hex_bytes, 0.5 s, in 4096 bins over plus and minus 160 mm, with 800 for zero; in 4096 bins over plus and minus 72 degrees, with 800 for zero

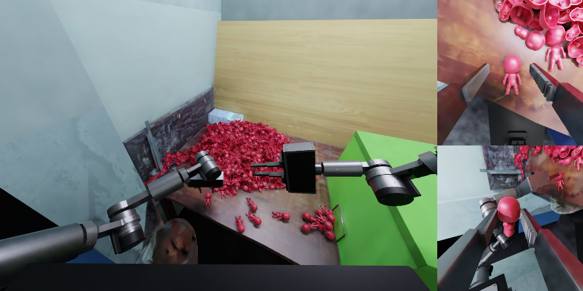R 128 386 347, -89 34 29, 29 93 -21, 30. L -59 666 451, 0 98 21, 100 0 0, 55. Base. Camera 720, 0 63 78, 100 0 0

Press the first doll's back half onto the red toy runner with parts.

800800800800800800FFF7E683C9298087F37FC6E97FF7FC801
